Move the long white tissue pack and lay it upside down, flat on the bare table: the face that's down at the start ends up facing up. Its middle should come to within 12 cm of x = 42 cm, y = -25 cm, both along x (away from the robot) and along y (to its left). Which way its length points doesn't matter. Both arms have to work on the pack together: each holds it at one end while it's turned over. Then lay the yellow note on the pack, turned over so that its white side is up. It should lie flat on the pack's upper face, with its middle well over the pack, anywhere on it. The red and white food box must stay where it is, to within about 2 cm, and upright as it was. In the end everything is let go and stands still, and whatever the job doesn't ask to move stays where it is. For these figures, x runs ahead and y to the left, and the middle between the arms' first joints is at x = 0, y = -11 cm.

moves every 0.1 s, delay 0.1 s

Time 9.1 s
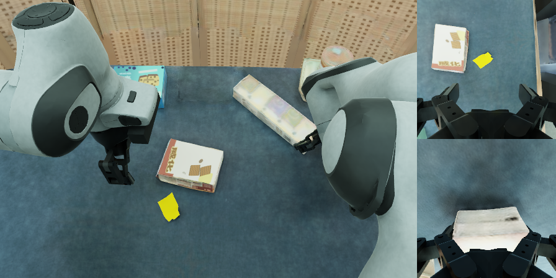C558 R570712380471590532426500433076e556573289 L464646325513599494487496401085e419549220

R506498481501496500490 L524505509500502496500
R508498472500495500490 L536509512500504496500
R506498483 L522507509
R504498487501497500490 L518506508499501498500
R504498482501495500490 L524507508499502497500
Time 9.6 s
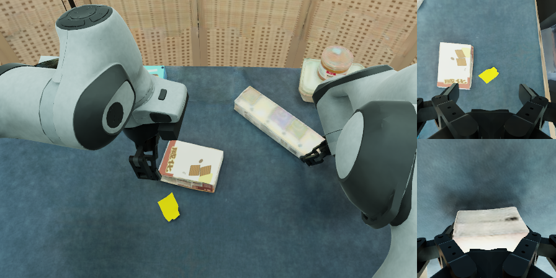C558 R573712370469590530430500428076e558569284 L477650329517598493483496402085e422549230

R508498473500495501490 L535513511499504496500
R506498483 L522509508500502497500
R504497487500497500490 L517508508500502497500
R504498483501496500490 L522509508500503497500
R507498473500496500490 L534516511499504496500
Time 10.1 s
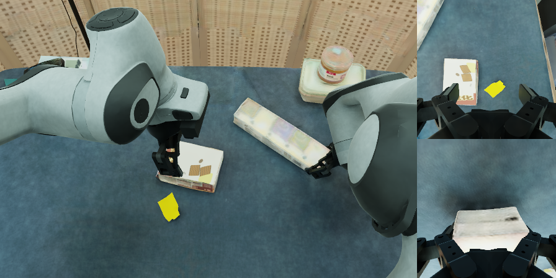C558 R574712360467590528436500423076e560567281 L489654333522597492478497403085e425549238

R507498483 L522512508499502497500
R504497487500497500490 L517510508500502497500
R504497484501495500490 L521511507500503497500
R507498474500495500490 L532520509499504496500
R507498483 L520514508499502497500
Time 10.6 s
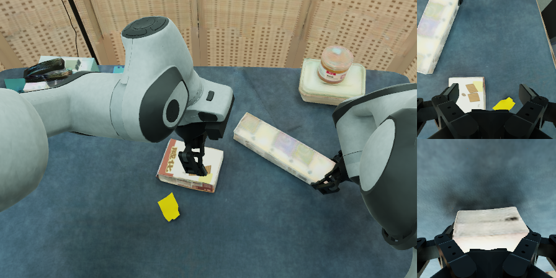C558 R577712349465590526441500419076e560564276 L502662336527596489472497404085e429552249

R504497486500497500490 L515512508500502497500
R504498483501496500490 L518514507500503496500
R507498473500495501490 L529524508499504495500
R506498484 L518518507499502497500
R504497488500497500490 L514514507500502497500
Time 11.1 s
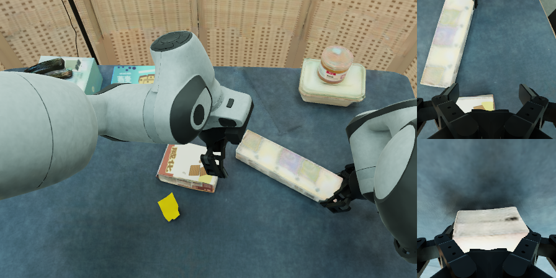C558 R579712339463590523446500416076e561561272 L512671339532594486467497406085e434556260

R504498484501496500490 L516516506500504496500
R507498473500495500490 L524529507499504495500
R506497483 L516521507499502497500
R504497489500498500490 L513516506500502497500
R502497489501497500490 L514518505500503497500
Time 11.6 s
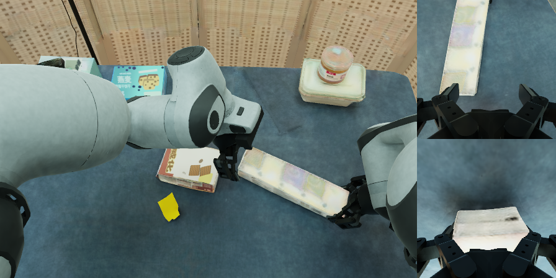C558 R582712329462590521452500412076e562560268 L521682342536592483462498408085e439563271

R505498481500497500490 L517529505499503496500
R505497487 L512523506500502497500
R503498495500498501490 L508513504
R501499498 L506509502
R502500496 L507516502
